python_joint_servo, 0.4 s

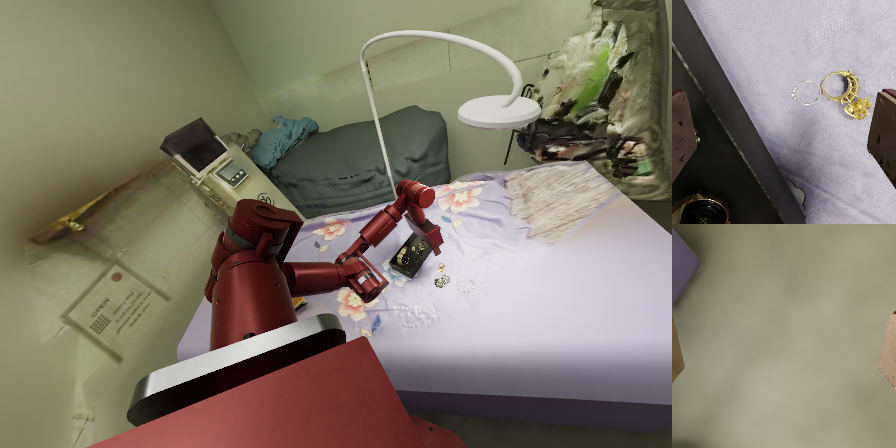R joints 119 -77 -85 -77 19 53 -9, 518 -402 -19, 52 2 -85, 0 -100 -2, 74. L joints 30 76 -90 -66 -18 97 8, 555 549 88, 13 -10 -99, -8 -99 9, 63. Base. Head 68 56. Camera 232 67 804, 8 78 -63, 85 -37 -36
right.servo_j([2.071, -1.342, -1.486, -1.342, 0.327, 0.924, -0.164])
right.gripper.move(0.074)
left.servo_j([0.523, 1.335, -1.565, -1.160, -0.311, 1.696, 0.145])
left.gripper.move(0.063)
base.move(0.000, 0.000, 0.000)
head.move(1.180, 0.976)

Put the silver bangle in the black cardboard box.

left.servo_j([0.584, 1.492, -1.501, -1.303, -0.231, 1.736, -0.012])
left.gripper.move(0.062)
head.move(1.178, 0.976)
